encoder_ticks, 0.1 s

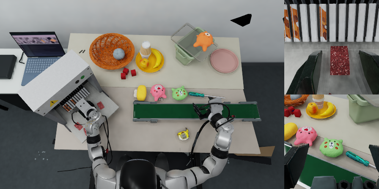R joints -29 -67 -27 4 39 57 46, 351 -292 226, 84 34 -43, 38 -93 -1, 82. L joints -43 30 12 1 -59 53 72, 370 322 102, 57 64 -52, 74 -67 -1, 48. Camera 79 -5 1034, 36 0 -93, 0 -100 0
1722,1284,1742,2094,2489,2699,2574,82,1564,2395,2182,2064,1375,2656,2862,48

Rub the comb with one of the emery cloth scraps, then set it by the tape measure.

1722,1284,1742,2094,2489,2699,2574,82,1589,2391,2167,2077,1400,2620,2830,48
